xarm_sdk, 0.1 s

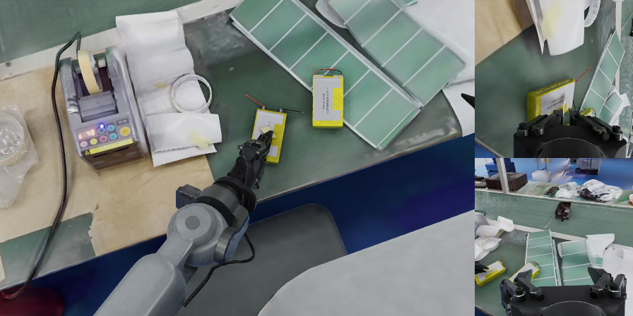R 300 -441 256, 76 33 -56, 39 -92 -2, 89. L 376 -130 41, 54 -61 -58, 56 -25 79, 11. Camera 116 27 1109, 22 -8 -97, -34 -94 0
right.set_servo_cartesian([300.3, -441.3, 255.5, -177.9, -56.1, 21.1])
right.set_gripper_position(850)
left.set_servo_cartesian([375.8, -130.4, 40.9, 126.1, 12.1, 50.1])
left.set_gripper_position(105)

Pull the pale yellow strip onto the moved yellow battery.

left.set_servo_cartesian([375.6, -130.8, 42.7, 125.9, 12.1, 50.2])
left.set_gripper_position(114)
